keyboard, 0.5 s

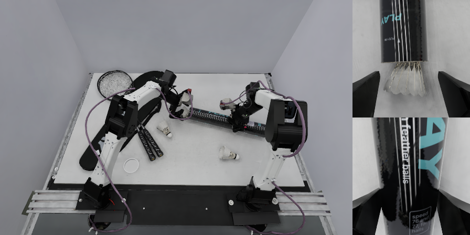R 294 825 526, -42 90 12, 26 0 97, 68. L 39 803 597, 77 62 -15, -31 16 -94, 85. Camera 854, -1 82 57, 100 1 0

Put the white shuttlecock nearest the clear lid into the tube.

R> x28 L> a41 r30 s40 i4 e9 j10
